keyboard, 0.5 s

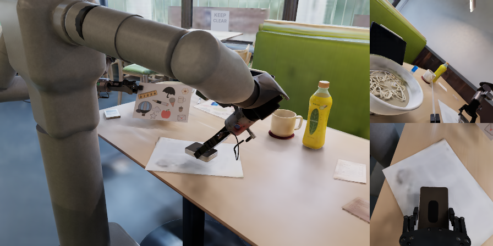R 62 459 844, -50 76 42, 64 0 77, 61. L -176 382 1218, 98 1 -20, -14 -67 -73, 2. Camera 511, 0 40 92, 100 0 0

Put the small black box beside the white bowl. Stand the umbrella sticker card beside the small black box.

R> a28 w126 i6 e18 j5 x17 L> d44 r99 w44 i16 e2 l3 x2
